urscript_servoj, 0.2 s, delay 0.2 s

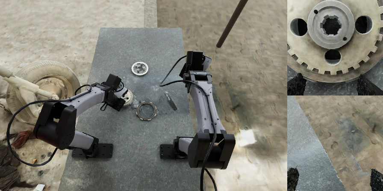R joints -1 71 61 -41 21 23, 331 -290 203, 58 -38 -72, -55 -84 0, 84. L joints -22 83 43 -36 1 9, 250 115 25, 21 -12 -97, -52 -86 -1, 59. Camera -129 -41 842, 47 1 -88, 1 -100 0
servoj([-0.0246, 1.2349, 1.0722, -0.7090, 0.3712, 0.4077]) # right
rq_move(27) # right
servoj([-0.3755, 1.4460, 0.7458, -0.6243, 0.0232, 0.1546]) # left
rq_move(95) # left

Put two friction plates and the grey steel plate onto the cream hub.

rq_move(26) # right
servoj([-0.3804, 1.4990, 0.8012, -0.6821, 0.0123, 0.1518]) # left
rq_move(131) # left
